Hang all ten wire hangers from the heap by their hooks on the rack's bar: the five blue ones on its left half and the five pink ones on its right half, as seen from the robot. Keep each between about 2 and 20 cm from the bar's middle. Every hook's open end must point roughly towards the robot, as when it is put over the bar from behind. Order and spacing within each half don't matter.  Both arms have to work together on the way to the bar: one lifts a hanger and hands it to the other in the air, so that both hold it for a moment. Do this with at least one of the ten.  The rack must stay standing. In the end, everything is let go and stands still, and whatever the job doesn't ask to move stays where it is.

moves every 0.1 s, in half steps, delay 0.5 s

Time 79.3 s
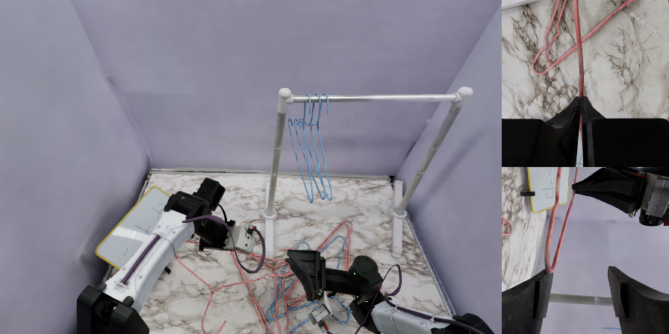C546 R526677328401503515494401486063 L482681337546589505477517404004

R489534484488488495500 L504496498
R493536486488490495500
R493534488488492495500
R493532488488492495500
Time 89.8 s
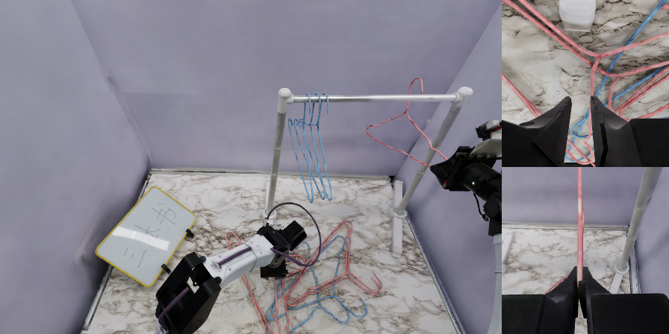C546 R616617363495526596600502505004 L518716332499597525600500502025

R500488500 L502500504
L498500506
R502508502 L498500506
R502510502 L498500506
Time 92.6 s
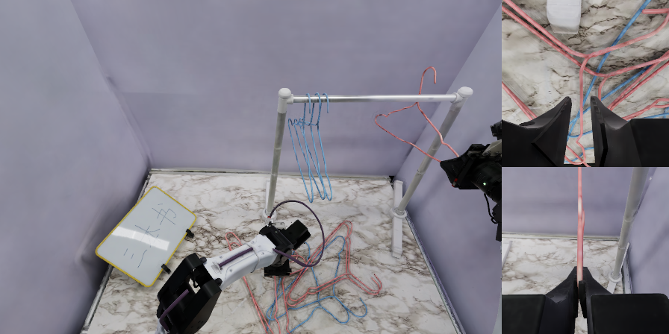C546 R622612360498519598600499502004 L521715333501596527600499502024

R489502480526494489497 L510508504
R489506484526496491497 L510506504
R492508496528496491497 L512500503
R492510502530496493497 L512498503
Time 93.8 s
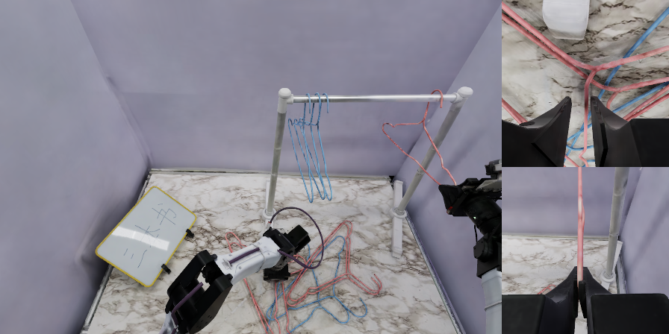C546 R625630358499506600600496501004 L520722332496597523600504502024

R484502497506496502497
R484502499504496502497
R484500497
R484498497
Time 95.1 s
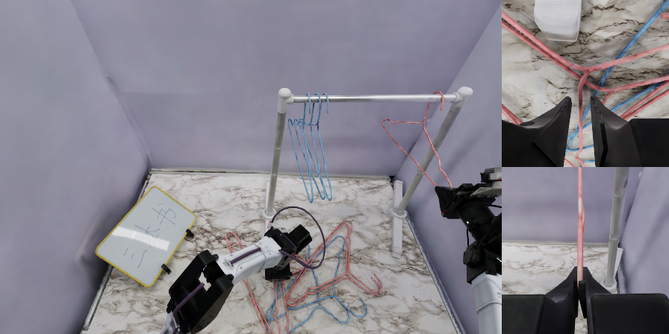C546 R625633359499501600600496501004 L522722332497597524600503502024

R498496498
R498496500
hold
hold
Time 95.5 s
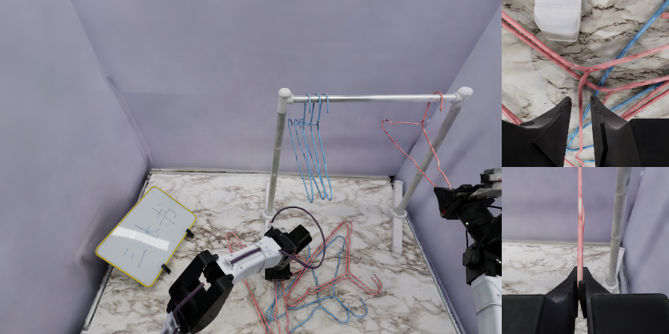C546 R624633358498501600600497502004 L522722332497597524600503502024

hold
hold
hold
R502498500502500500515 L500500500500500502476
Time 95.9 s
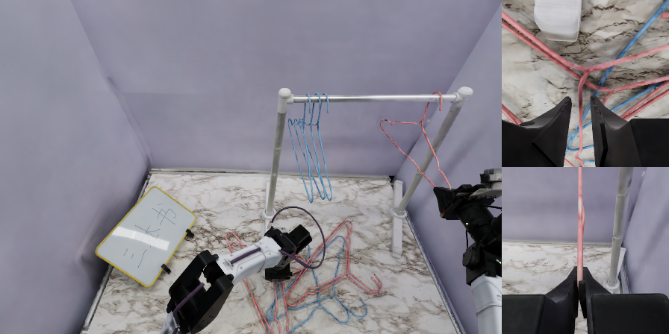C546 R624632358498501600600497502004 L522722332497597524600503502024

R502498500502500500515 L500500500500500502476
R502498500502500500513 L500500500500500500486
hold
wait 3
R501502478
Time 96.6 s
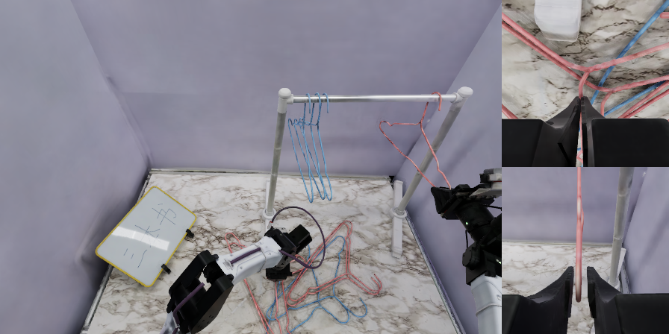C546 R624632358498501600600497502018 L522722332497597524600503502004

R502504454
R503504426 L500488502
R506500410 L500476500
R502506420 L500472500
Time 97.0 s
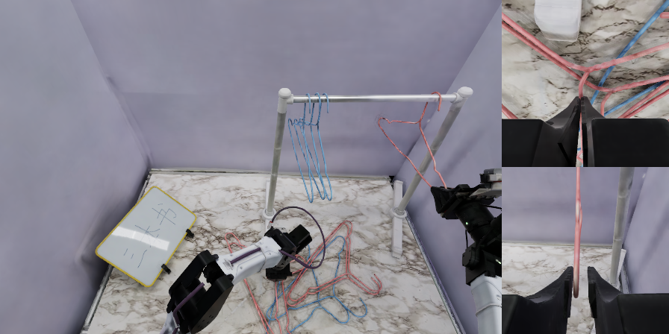C546 R624632358497500600600497503018 L522722332497597524600503502004

R489510428496486494500 L494448500502506500497
R477514437493476486500 L488428497502510500497
R472516451495468480540 L476406495504520500497
R466512464497466476540 L468386492508530500497
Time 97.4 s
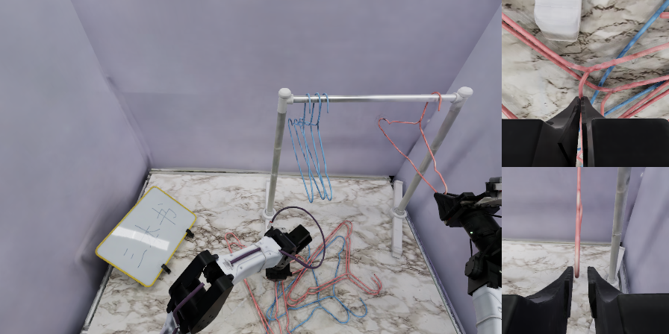C546 R624631349498497600600495501018 L522721332496597523600503502004

R469512479497468480534 L468392492508532498497
R463516488501470476507 L459396490510540498497
R459518490505472472500 L449410490510548500497
R449526490512472465500 L439424487510554504497
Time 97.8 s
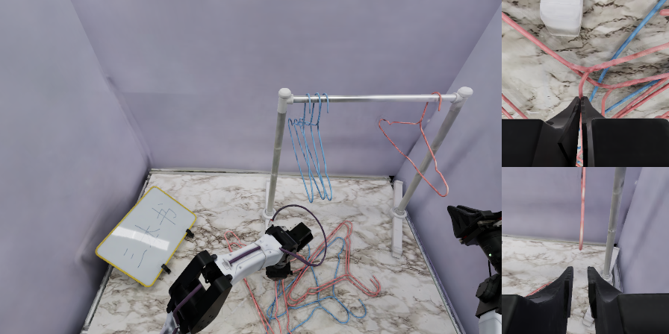C546 R623628338493495600599488507029 L521717332495597522600505500004

R444526493516474461500 L429436483508558506497
R438532497522476457500 L427450479508560506497
R434532501524478457500 L431460479508562506497
R436536505528482457500 L435464483508564504497
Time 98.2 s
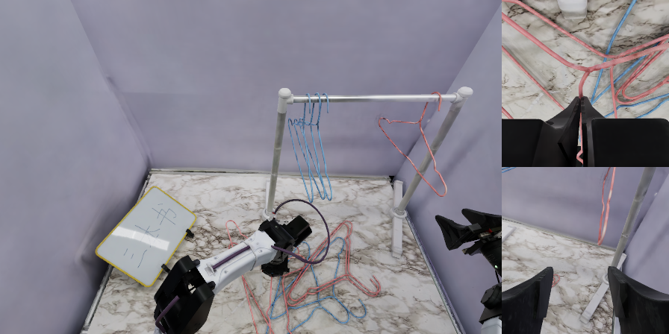C546 R617630334477495597595478522063 L517703330500596527599504484004

R440536507530484457500 L443464489510564502497
R444536509532488456500 L450464494512564499497
R448536510532490458500 L454468494512564499497
R452538510534494458500 L458470496512566499497
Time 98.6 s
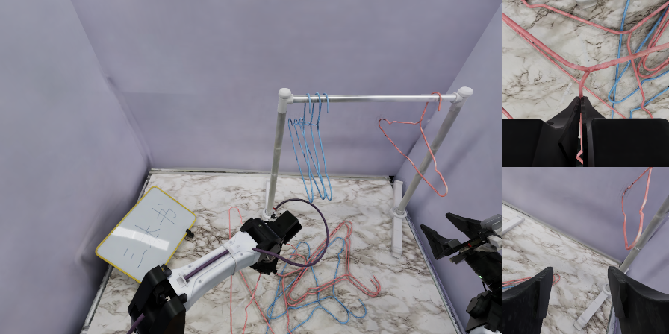C546 R607635332462492592586459531063 L507694327504595530592508461004

R455538512534496460500 L462472500512566499497
R455542514534498460500 L468474504514566499497
R455540516536500460500 L472478507514566499497
R457542518536502460500 L483484513514566501497
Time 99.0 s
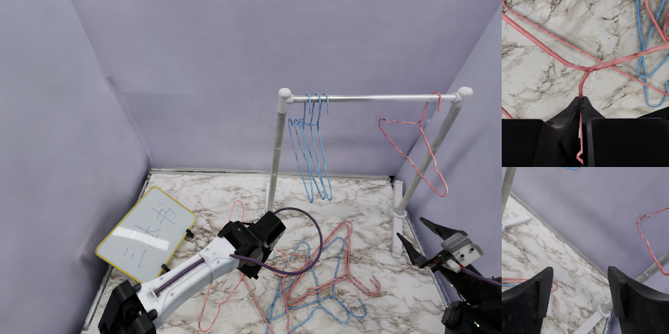C546 R594642332449489585571439535063 L498689325510594531577512438004

R457544520536502462500 L491490518514566501497
R459546520536502462500 L495496520512566501497
R457548522536502462500 L495498518510566502497
R455548522536502462500 L493498514510566502497
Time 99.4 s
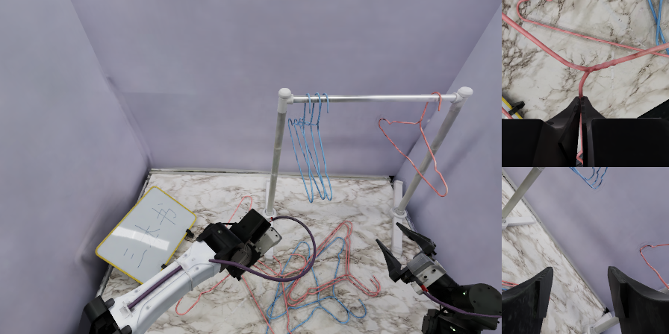C546 R583650332438486577555422530063 L491685325517593532558517420004

R453548522538500462500 L491498512508566502497
R451546522538500462500 L488498507506568504497
R449544520540498462500 L484498503504568504497
R445540519542496462500 L484498499504568504497
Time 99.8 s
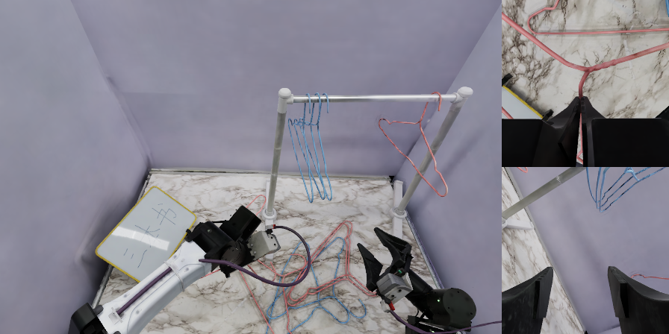C546 R573657332430485570537409518063 L488684328522593530533522408004

R441540517542496462500 L484498499502568504497
R439540515542492464500 L484496497502566504497
R435540515540490464500 L484496497502566504497
R433534515537484468500 L486494497502566504497
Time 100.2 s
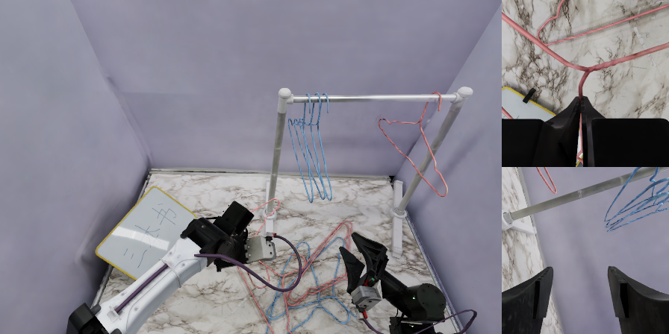C546 R563667334422488562521402508063 L485684330526593526506525403004

R431526515533478472500 L488492499502568504497
R429506519527470479500 L490492500502564502497
R431496517519464483500 L492492500500558500497
R447496513511470487500 L498498498498546498497
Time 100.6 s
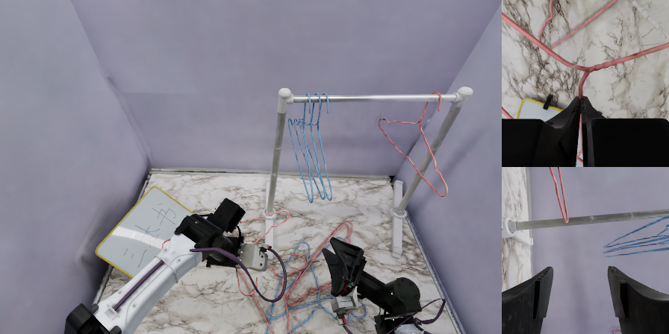C546 R551675335415493552504400493063 L481684331527594519479525406004

R452510508502474490500 L502500496498536498497
R456526508494476490500 L506500496498530496497
R456528510490478490500 L506500496498524496497
R463524512492482490500 L504498498496520494497
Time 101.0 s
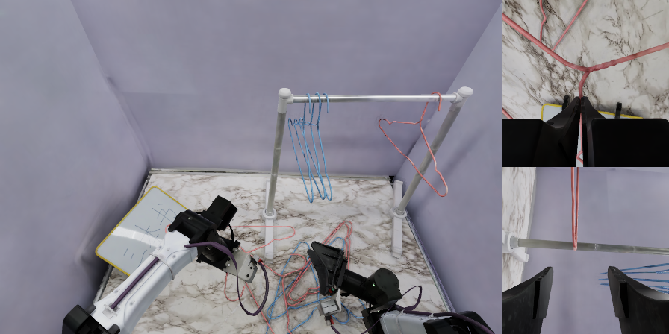C546 R541677337408496539495402480063 L477683332526595513453525415004

R474522511492488492500 L506498498496516494497
R478524511490490492500 L508498498496512492497
R479528513490492492500 L510500496496508492497
R475524513490490492500 L510500496496506492497
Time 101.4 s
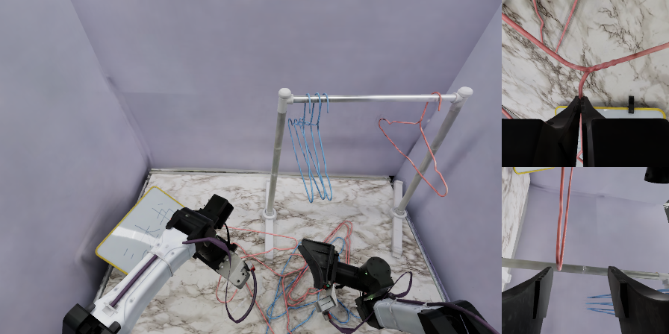C546 R535675337404498527496403475063 L476683332526596510442524423004

R473524515490490492500 L510500496496506492497
R475524515490490492500 L508500498498504492497
R483524513490494494500 L508500498498502494497
R488524511490496494500 L506500498
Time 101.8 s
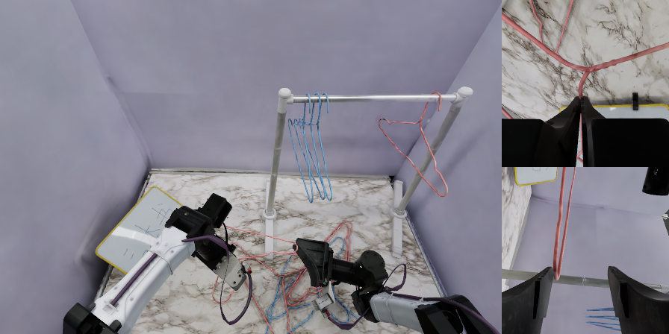C546 R532675337402499522495403475063 L476683332525596509438523425004

R490524510490498494500
R492522510492498496500
R493522512492500496500
R493520512492500496500
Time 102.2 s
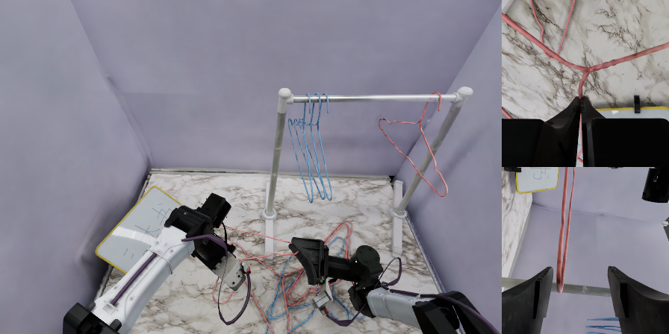C546 R529675337402500518495403474063 L477683332528596507437524426004

R494514510494500496500
R496508508
R498506504
R500506502
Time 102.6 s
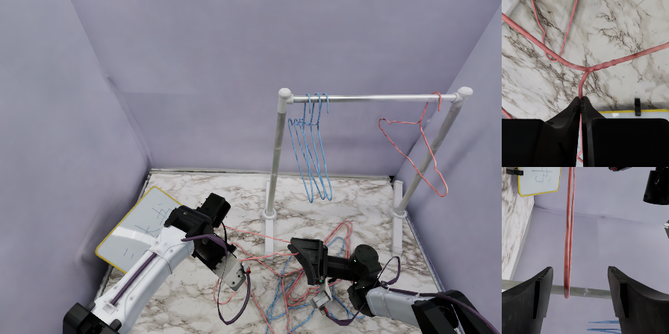C546 R529676337401501517495403476063 L477683332529595507437524426004

R500504500
hold
hold
hold
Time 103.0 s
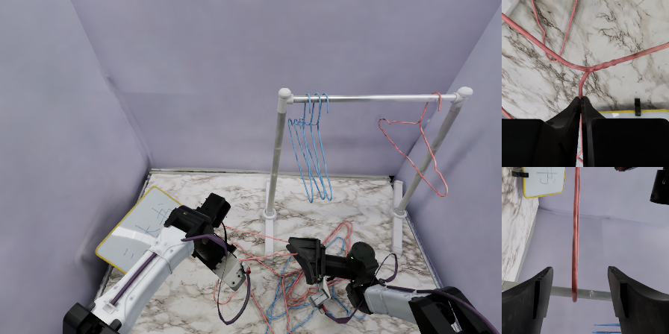C546 R528678338401503516494403478063 L477683332529595507437524426004

R500500500500500500460
R500500500500500500460
R500500500500500500460
R500500500500500500475
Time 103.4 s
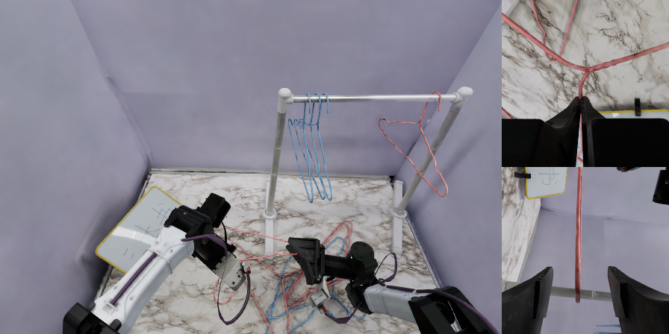C546 R528678338401503516493403478063 L477683332529595507437524426004

R500500500500500500480
R500498500500500500493
hold
hold
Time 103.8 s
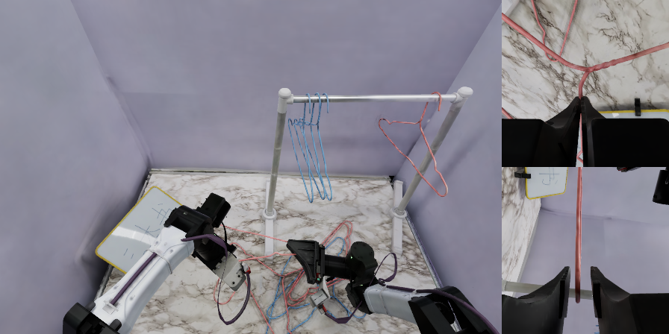C546 R528678338401503516493403478020 L477683332529595507437524426004

hold
hold
hold
L498500500500500502527
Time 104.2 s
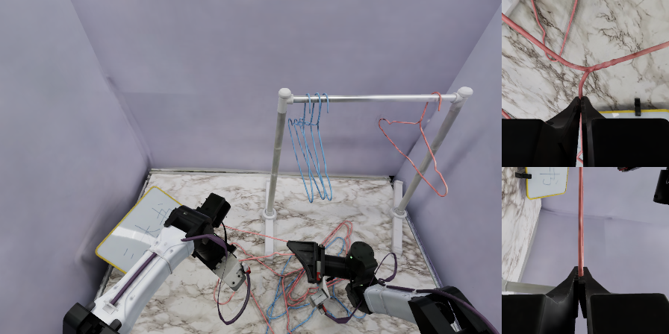C546 R528679338401503516493402479004 L477683332529595507437524426004

L498500500500500502527
L498500502500500500523
R500496500
R500496500
R500494500
R500494500
R500496500 L502480500506500494507
R500496500 L502460502512498489507
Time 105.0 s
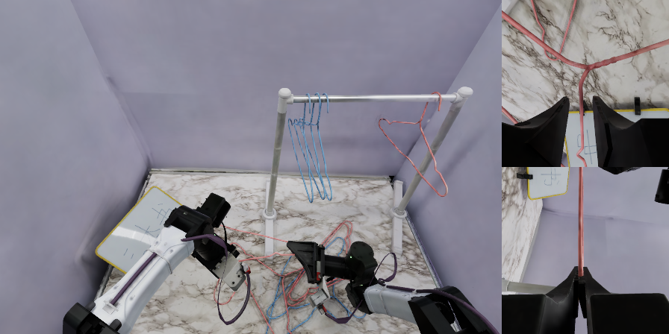C546 R528679338401504516493402480004 L477683332529596507437524426029

R518496493500500502497 L504432502521496481505
R537496488498502502497 L504406502529494473500
R559496479490504502497 L504394500534492464500
R577498468480506503497 L506394502534490462500
R576500460468508506497 L510418506530484461488
R572512455456508506497 L514438507524478461488
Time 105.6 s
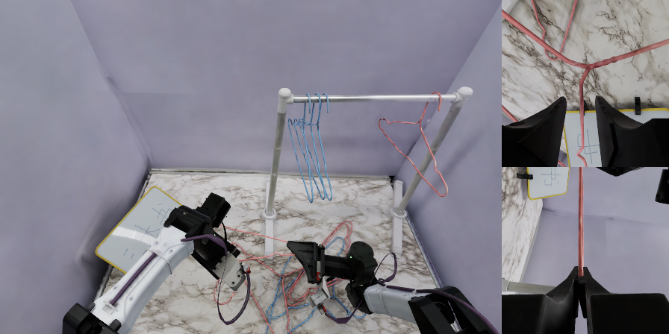C546 R528679338401504516493402480004 L477681332530595509438526427036

R564524455444508507497 L516462509516472459490
R562530457434510507497 L516482507510468461500
R556534459430510509497 L516496507504464462500
R552540460426512509497 L518500509502462462500
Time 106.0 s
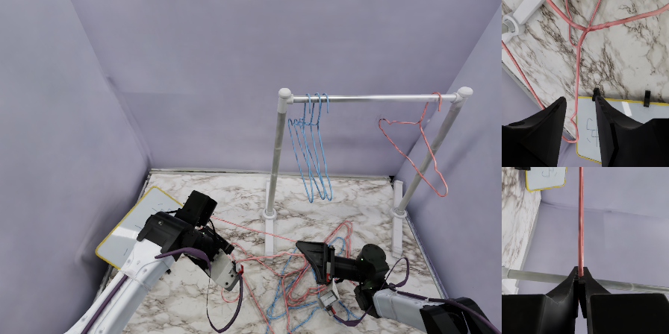C546 R537675336402502521494402481004 L476667331542587525446546430033

R546546460422512512497 L522504509500460464500
R544550462418512512497 L524508509500458466500
R544552462418514512497 L526512507500456468500
R546550464418514512497 L522514509499454470500
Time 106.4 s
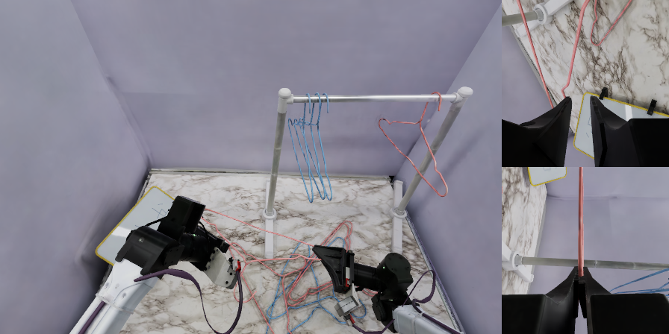C546 R547672331404502527497400497004 L477663331550578538464558427024

R550540466423518514497 L519512511499452470500
R553530467427518513497 L517512515501450470500
R556526465431522513497 L517514513499450472500
R558524463433522513497 L517514511499450472500
